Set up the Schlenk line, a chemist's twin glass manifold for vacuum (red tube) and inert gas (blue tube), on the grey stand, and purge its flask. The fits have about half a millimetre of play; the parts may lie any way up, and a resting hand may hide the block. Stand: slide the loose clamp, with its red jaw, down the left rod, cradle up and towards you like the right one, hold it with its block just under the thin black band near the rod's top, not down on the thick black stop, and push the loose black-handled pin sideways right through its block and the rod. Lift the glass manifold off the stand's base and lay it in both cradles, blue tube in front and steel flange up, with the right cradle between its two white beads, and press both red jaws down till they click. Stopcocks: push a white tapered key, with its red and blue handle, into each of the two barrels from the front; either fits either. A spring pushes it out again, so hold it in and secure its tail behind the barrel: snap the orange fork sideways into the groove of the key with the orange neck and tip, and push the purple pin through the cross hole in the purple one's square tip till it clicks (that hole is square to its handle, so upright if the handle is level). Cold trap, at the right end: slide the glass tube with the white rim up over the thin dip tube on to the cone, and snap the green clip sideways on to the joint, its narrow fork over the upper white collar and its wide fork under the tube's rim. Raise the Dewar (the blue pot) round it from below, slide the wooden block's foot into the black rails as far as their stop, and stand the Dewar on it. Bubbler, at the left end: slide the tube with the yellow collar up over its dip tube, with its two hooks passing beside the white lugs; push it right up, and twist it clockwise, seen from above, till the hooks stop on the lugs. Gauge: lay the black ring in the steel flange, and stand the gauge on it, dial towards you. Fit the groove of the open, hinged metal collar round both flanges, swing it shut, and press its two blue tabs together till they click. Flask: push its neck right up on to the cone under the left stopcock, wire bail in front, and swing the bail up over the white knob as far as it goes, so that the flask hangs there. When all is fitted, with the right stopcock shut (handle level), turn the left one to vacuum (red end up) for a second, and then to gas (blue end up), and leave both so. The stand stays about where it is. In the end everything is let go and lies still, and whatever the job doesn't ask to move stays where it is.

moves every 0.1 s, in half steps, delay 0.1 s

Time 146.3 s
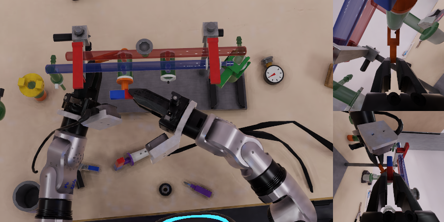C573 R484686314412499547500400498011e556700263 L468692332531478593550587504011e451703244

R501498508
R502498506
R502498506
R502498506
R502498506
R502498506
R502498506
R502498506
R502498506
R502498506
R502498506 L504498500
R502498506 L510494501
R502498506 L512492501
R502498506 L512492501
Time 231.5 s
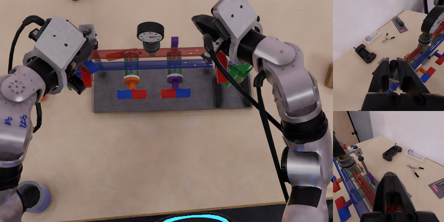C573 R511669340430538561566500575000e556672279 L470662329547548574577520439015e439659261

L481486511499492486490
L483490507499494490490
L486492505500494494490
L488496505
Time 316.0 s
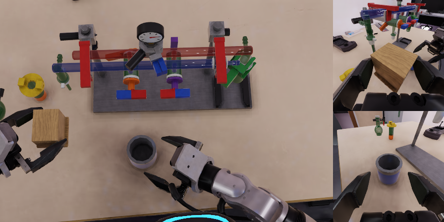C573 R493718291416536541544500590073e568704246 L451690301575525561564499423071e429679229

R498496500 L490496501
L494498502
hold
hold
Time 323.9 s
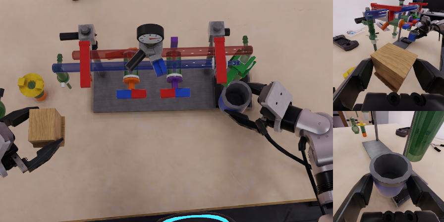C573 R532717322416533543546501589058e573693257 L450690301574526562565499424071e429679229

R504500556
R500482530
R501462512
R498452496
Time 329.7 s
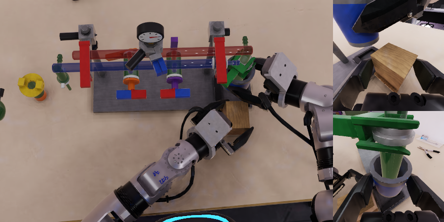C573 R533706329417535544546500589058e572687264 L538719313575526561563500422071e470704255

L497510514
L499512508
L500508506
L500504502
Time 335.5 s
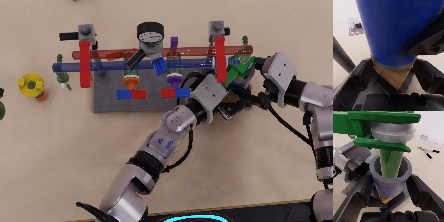C573 R533707330417534544547500588058e571688264 L537720331575524561563501422071e481695266

R500510500
R500506498
R500506498
R500504498
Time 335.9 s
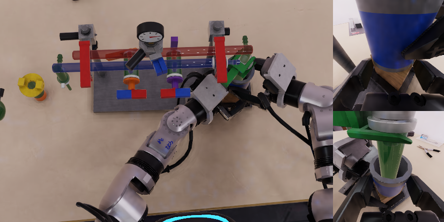C573 R533708330417534544547500588058e571688264 L537720331575524561563501422071e481695266

R500504498
R500504498
R500504498
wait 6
R500502500500500500514 L500502502500500502514
R500500500500500500512 L500500500500500500512
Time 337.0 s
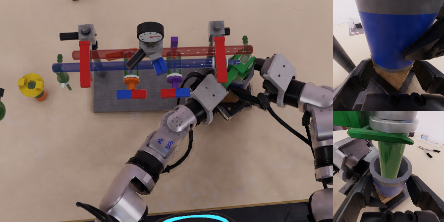C573 R533708330417534544546499589058e571688264 L537720331575524561563501422071e481695266

R500500500500500500510 L500500500500500500510
R500496502 L508490499
R500496502 L506492498
R500496502 L504494498
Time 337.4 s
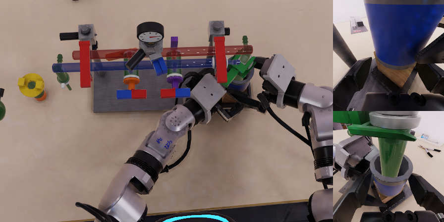C573 R533708330417534544546499589069e571688264 L536721332574525562564501423081e481695266

R500496502 L504496498
hold
hold
hold
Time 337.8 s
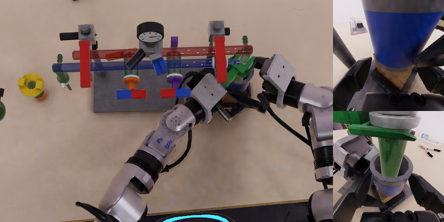C573 R533708330417535544546499589069e571688264 L537720332574524562564501423081e480695266

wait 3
R517494491 L485502487
R533488483 L472506476
R548480472500502502500 L457504462
R555474466500504504500 L449502458502498500500
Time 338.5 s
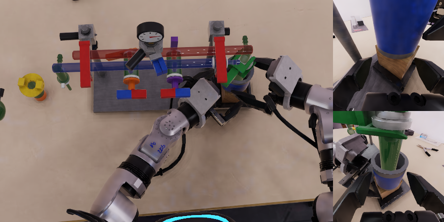C573 R538707328418536545547498588069e574687260 L532722328574525562564500423082e473699262

R555468466506528506500 L422492466506480498500
R551462468509550511500 L400486476510464497500
R541454469513560513500 L383478483512452495500
R536444475517560513500 L375474488514448495500
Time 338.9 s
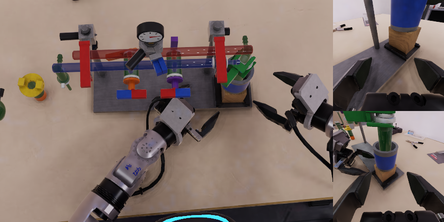C573 R548705322428534561564499577069e581687249 L517724322565524572574502433082e462704253

R542444475517564511500 L370474490514448497500
R550446472517568509500 L368478491514448497500
R550450472517566509500 L372478492514450497500
R551454470515564509500 L374480490512450499500
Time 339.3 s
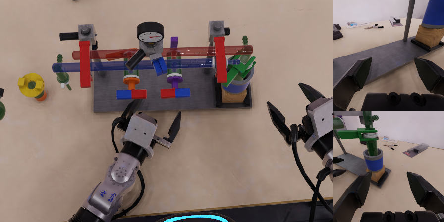C573 R556698317457525587589498545069e584689233 L495722320540518590591504459082e454707240

R542464475511552507500 L369482487512450499500
R536476477508542505500 L363484485512448499500e494504445
R528488482504532502500 L357486485512446501500e500504452
R521496484500524502500 L355484484514444503500
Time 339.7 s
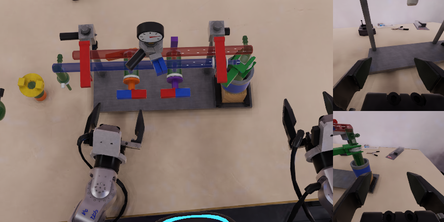C573 R563691313487515598599499514069e582692226 L471720317507512599600503492082e451707231

R513502489498514502500 L353486482512444503500
R509506491498506502500 L353490480512444503500
R504510494 L359496477508446503500
R504510494 L364498475508448501500
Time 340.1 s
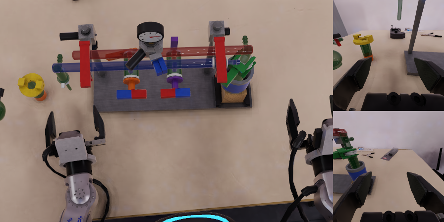C573 R564690312492515599600499508069e581693225 L450718316480506598598503520082e452707227

R502508496 L362498473508448501500
R502510496 L356498472508446501500
R502508496 L378498474506454500500
R502506498 L400502474502462500500
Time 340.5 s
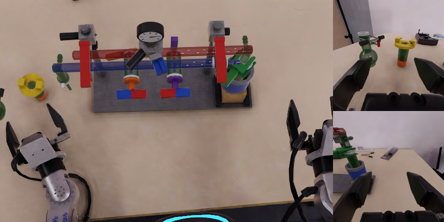C573 R565691312492515599600500508069e581693225 L425717313449500586586501551082e452707229

L430502478500474502500
L445502482500480502500
L465502485500488504500
L477502488500492504500
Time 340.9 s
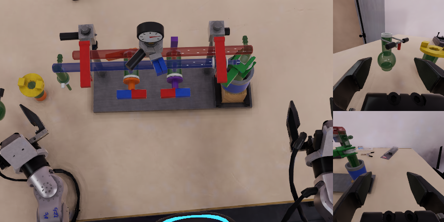C573 R564691312492516598600500508069e581693224 L417717311439499579579499561082e452707231

L487502491498496504500
L489500491
L491500491
L491500491
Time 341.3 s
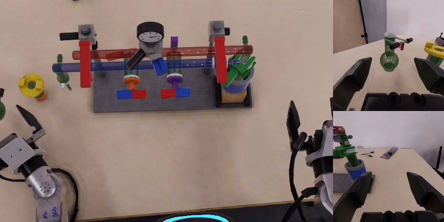C573 R565691312492516598600500508069e581693224 L416717311439499579579499561082e452707231

L493500493
L494500496
hold
hold
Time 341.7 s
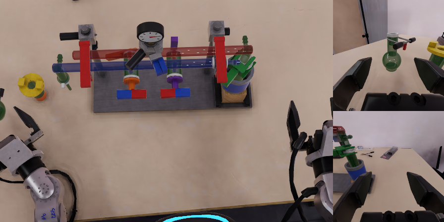C573 R565691312492516598600500508069e581693224 L415717310438499578578500562082e452707231

hold
hold
L489498513500498500460
L482496525500498500460
L476500528500498502472
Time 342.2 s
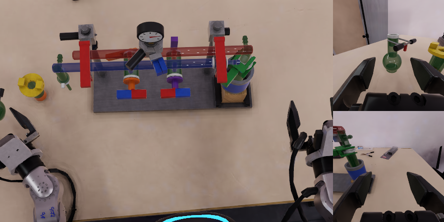C573 R565691312492516598600500508069e581693224 L414716311437499578578500563058e451707232

L485504517500500502491
L487504513
L489500513
L489500515
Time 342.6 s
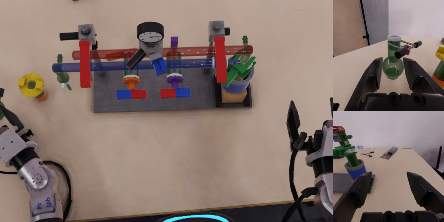C573 R565691312492516598600500508069e581693224 L411717315437498577577501563039e451706237

L489500515
L491500511
L491500511
L491500513
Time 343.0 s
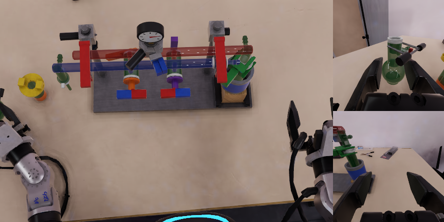C573 R565691312492516598600500508069e581693224 L409717317437498577577501563039e451705240

L493498513
L497500508
hold
L502496504
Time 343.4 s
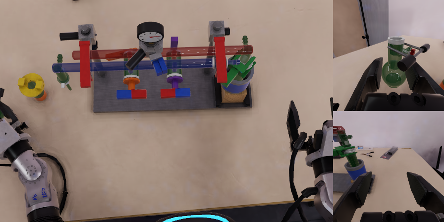C573 R565691312492516598600500508069e581693224 L408717318437499577577501563039e451705242

L502496504
L502496504
L502496502
hold
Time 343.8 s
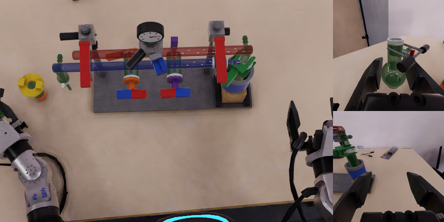C573 R565691312492516598600500508069e581693224 L408717318437498578578501563039e451704242

L502500502500500500461
L502500500500500500461
L500502500498500500477
L500502500498500500477
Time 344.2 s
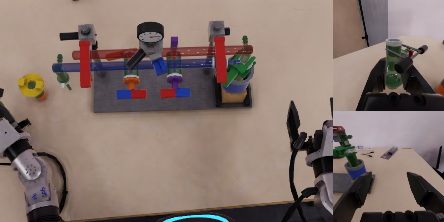C573 R565691312492516598600500508069e581693224 L408717319437498578578501563024e451704242

L502502500500500500477
hold
hold
hold
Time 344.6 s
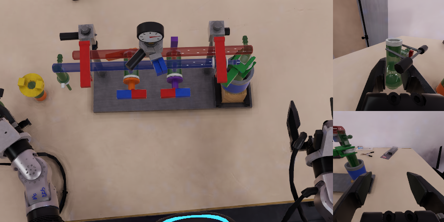C573 R565691312492516598600500508069e581693224 L408717319437498578578501563024e451704242

hold
L500486500
L500470500
L500446502
L500422504
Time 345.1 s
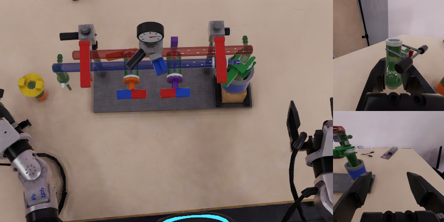C573 R565691312492516598600500508069e581693224 L408716318437501578578502563024e450704241

L500436504506502502490
L500460502
L496480502
L494480500506498502490
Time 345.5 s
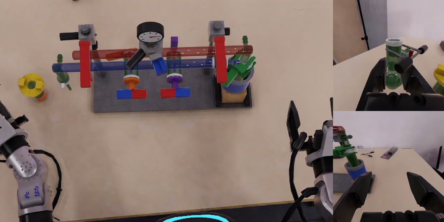C573 R565691312492516598600500508069e581693224 L409709319438501578578502562024e447703239

L494480500506498502490
L494480500506498502490
L496484502
L498488502
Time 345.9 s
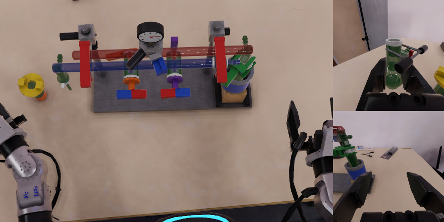C573 R565691312492516598600500508069e581693224 L408708318437500578578501563024e447703239

L498492502
hold
hold
hold
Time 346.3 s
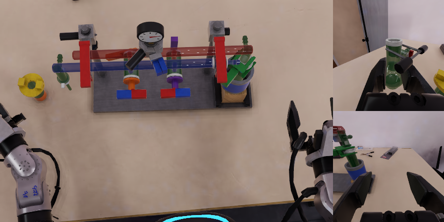C573 R565691312492516598600500508069e581692224 L408707319437499578578501563024e447703238

hold
R516514503495500484500 L527502490500514502490
R534528507491500467500 L554504480500528502490
R549542510488500451500 L588502475500544500490
R553548510487500443500 L606498476502552498490
R553550510487500435500 L620498478504560498490
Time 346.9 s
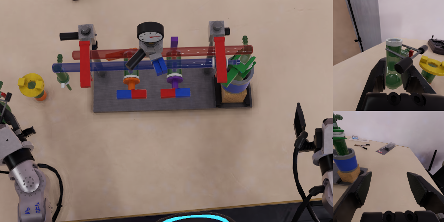C573 R572698313497524597597476509069e583689225 L419709314455499589589503545024e446703229

R550550508488500429500 L628500478504564498490
R540546507490500429500 L628500482504562498490
R530540504491500431500 L624502484502560498490
R518530505493500431500 L625506488500562498490
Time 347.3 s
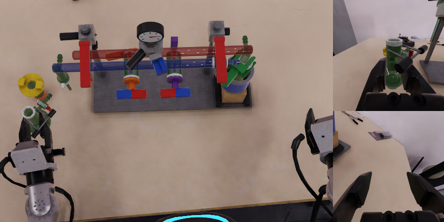C573 R578705314506530595581443513069e585685227 L438709311486498599599503514024e445702221

R510524503496500427500 L629510490500566498490
R492514501500500424500 L631512496498566498490
R476508500504498424500 L630514502498566498490
R456496498510498427500 L622518508496564498490
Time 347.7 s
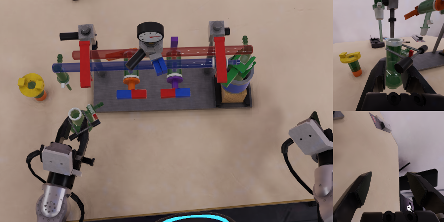C573 R579709315518527595550415515069e586684232 L461709310527497596596504473024e444702223

R444490496514498429500 L616520509496560498490
R441486491515498443500 L594520509494548498490
R443486489516500453500 L576520508494538496490
R455486490513500465500 L554518506494528496490
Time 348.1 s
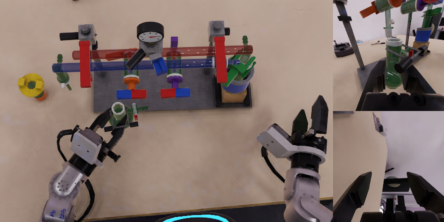C573 R568708315524510597512401507069e583689241 L481710313561497580580506440024e445703233

R460486493512498473500 L540514507494520496490
R478490494507498485500 L524508502496510496490
R488492497505500492500 L512506499496504496490
R496490500 L506504498496502496490
